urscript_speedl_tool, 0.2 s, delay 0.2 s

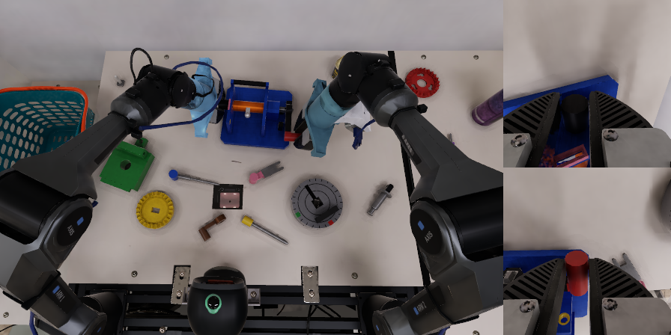R 103 626 263, -26 97 -1, -8 -3 -100, 20. L -84 638 351, 25 90 36, 10 -40 91, 24. Camera 685, -1 96 29, 100 1 0

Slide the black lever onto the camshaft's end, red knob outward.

speedl(in_tool([-0.023, 0.002, 0.003, 0.00, 0.03, -0.04]), a=5) # right
rq_move(255) # right
speedl(in_tool([0.000, 0.000, 0.000, 0.00, 0.00, 0.00]), a=5) # left
rq_move(255) # left
